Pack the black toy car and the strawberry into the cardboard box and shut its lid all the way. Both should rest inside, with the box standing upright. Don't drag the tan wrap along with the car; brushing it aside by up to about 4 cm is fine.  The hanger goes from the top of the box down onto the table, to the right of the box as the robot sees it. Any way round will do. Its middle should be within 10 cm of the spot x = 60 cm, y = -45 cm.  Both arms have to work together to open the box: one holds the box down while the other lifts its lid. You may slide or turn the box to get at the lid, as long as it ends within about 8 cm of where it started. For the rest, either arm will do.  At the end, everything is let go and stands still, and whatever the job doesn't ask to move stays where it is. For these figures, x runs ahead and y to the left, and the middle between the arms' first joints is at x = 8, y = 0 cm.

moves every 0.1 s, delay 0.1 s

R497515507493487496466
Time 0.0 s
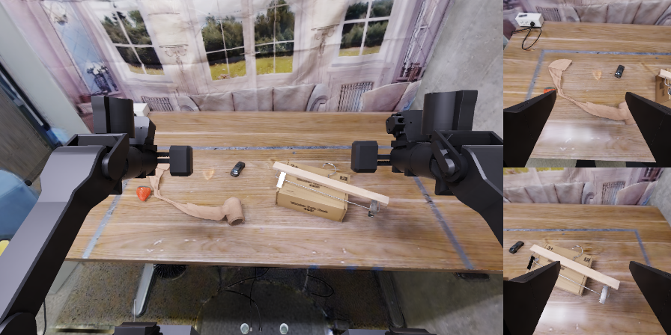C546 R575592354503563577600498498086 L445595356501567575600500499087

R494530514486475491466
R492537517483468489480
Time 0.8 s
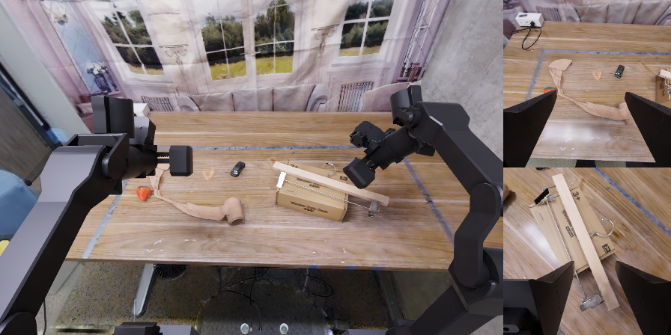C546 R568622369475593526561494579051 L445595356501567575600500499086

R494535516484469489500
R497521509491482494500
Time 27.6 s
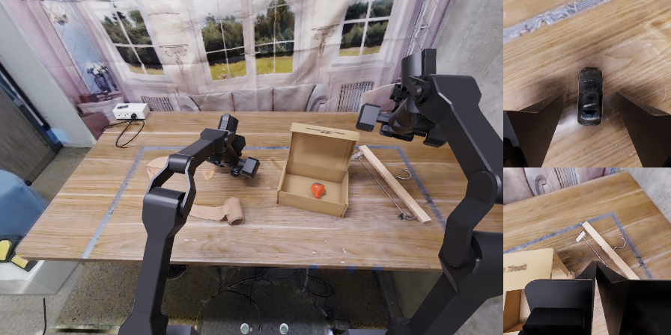C546 R593599380524579556592501460000 L485658407521589540590499456063

L500499500500500500460
L500499501500500500463
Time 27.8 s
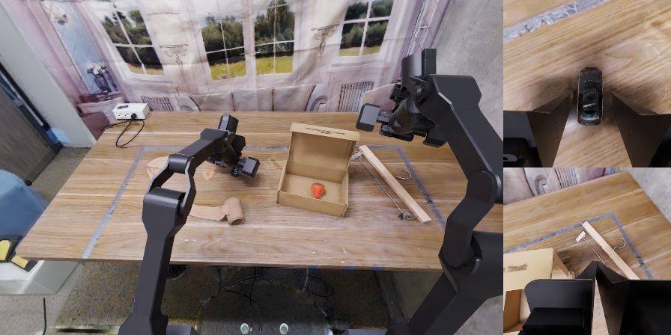C546 R593599380524579556592501460000 L485658407521589540590499456027

L500500500500500500482
L500500500500500500484
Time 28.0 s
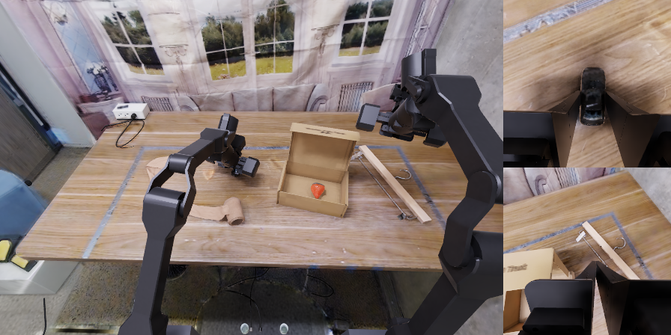C546 R593599380524579556592501460000 L485658407521589540590499456026

L500499500500500499484
L501481496500500499484
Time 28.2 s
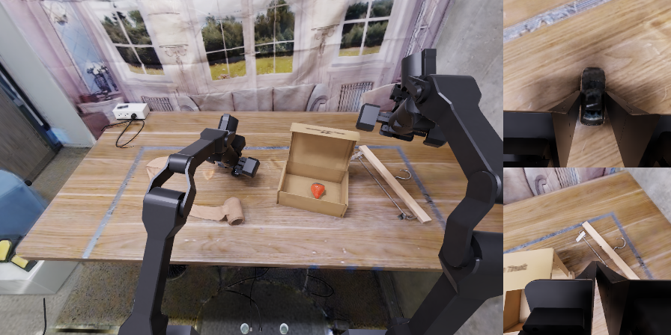C546 R593599380524579556592501460000 L485658407521589540590499456026

L503465491
L518461481500497500490
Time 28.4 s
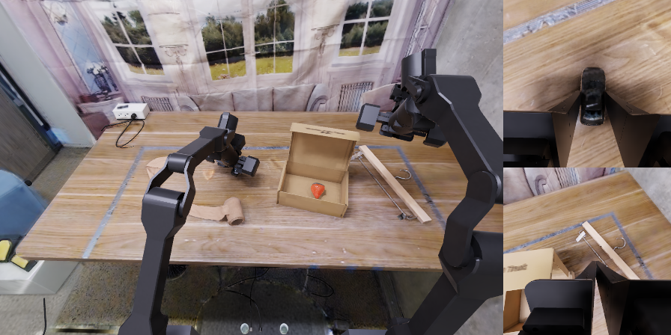C546 R593599380524579556592501460000 L486650404521589540590498457026

L533467472499495500490
L547478464498493500490
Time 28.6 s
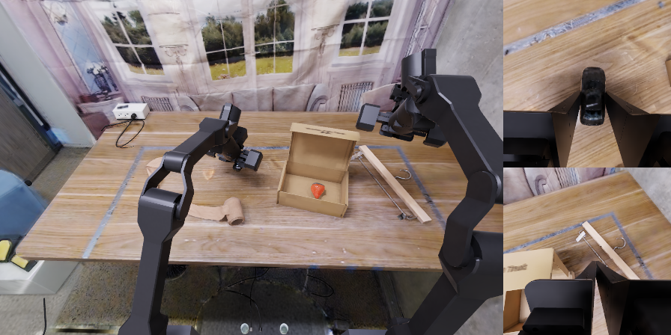C546 R593599380524579556592501460000 L492645400519589541591499459026

L552482462498493500490
L554486463498492500490
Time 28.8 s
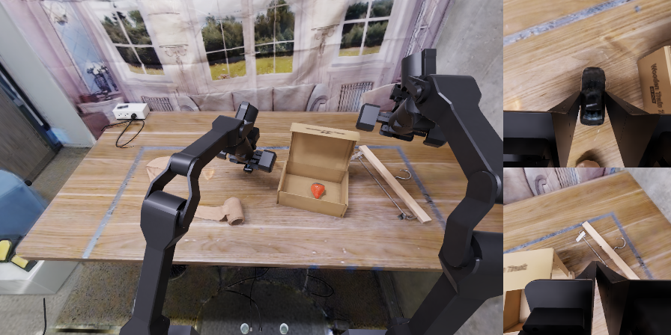C546 R593599380524579556592501460000 L505640391516590540594499465026

L554487463498493500490
L554492469498494500490
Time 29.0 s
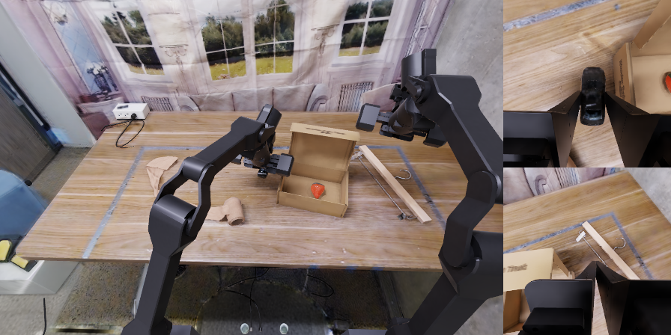C546 R593599380524579556592501460000 L513638385514591540595499468026

L554497473498495500490
L543513485499496500490
